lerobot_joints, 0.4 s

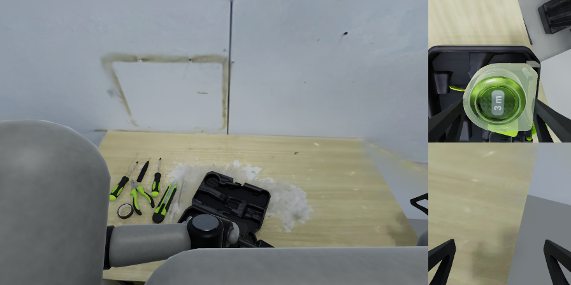R joints 39 50 53 -113 19 45 -53, 360 -536 147, 57 9 -82, 17 -99 1, 89. L joints -21 47 -84 -129 -47 51 -59, 244 21 79, -7 -15 -99, -91 42 1, 66. Torso joints 720. Base. Camera 65 59 699, 69 1 -72, 0 -100 -2
{"right_j1.pos": 39.0, "right_j2.pos": 50.1, "right_j3.pos": 53.4, "right_j4.pos": -113.4, "right_j5.pos": 19.4, "right_j6.pos": 45.2, "right_j7.pos": -53.0, "right_grip.pos": 99, "left_j1.pos": -21.0, "left_j2.pos": 47.3, "left_j3.pos": -83.9, "left_j4.pos": -128.7, "left_j5.pos": -46.8, "left_j6.pos": 50.7, "left_j7.pos": -59.5, "left_grip.pos": 74, "t1.pos": 720.0, "forward.pos": 0.0, "left.pos": 0.0, "turn_left.pos": 0.0}

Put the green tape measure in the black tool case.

{"right_j1.pos": 39.0, "right_j2.pos": 50.1, "right_j3.pos": 53.4, "right_j4.pos": -113.4, "right_j5.pos": 19.4, "right_j6.pos": 45.2, "right_j7.pos": -53.0, "right_grip.pos": 99, "left_j1.pos": -20.5, "left_j2.pos": 47.3, "left_j3.pos": -83.4, "left_j4.pos": -127.7, "left_j5.pos": -46.8, "left_j6.pos": 49.7, "left_j7.pos": -58.7, "left_grip.pos": 28, "t1.pos": 720.0, "forward.pos": 0.0, "left.pos": 0.2, "turn_left.pos": 0.0}
